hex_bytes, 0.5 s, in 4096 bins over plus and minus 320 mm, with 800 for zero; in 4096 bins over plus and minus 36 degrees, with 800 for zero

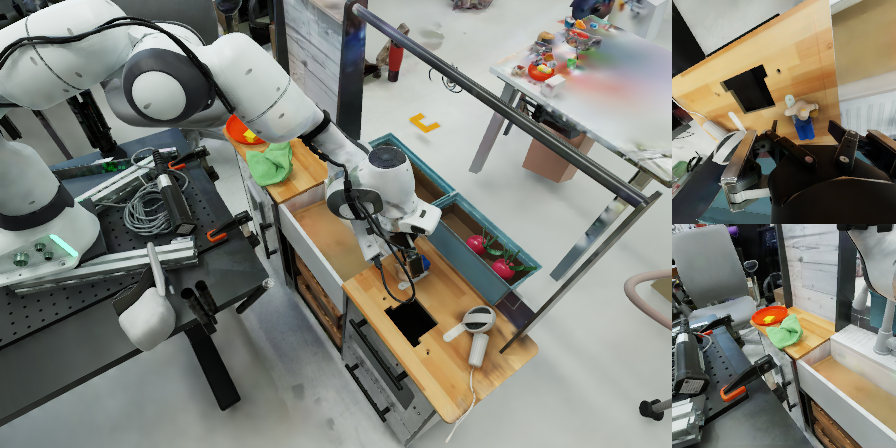R 185 870 532, 25 96 -9, -25 16 96, 84. Camera 927, 1 80 60, 100 -1 0

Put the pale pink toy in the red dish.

84780C85D7FB80980D078
